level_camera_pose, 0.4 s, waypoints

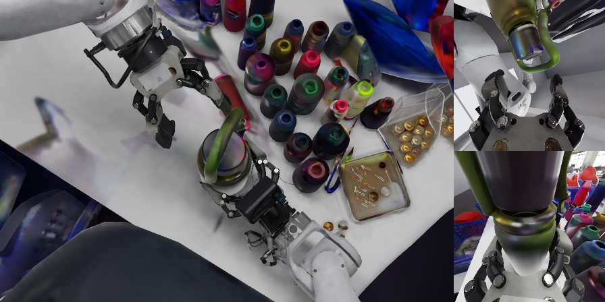R -6 897 151, -69 0 72, 72 1 69, 97. L -40 733 177, 54 50 -68, 84 -34 42, 85. Camera 1013, 0 98 19, 100 0 0
R499724288431500572572501569097 L490683294554550432584466542085

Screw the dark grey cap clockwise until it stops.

R499724288431500572572501569076 L496680290532578447594468510086
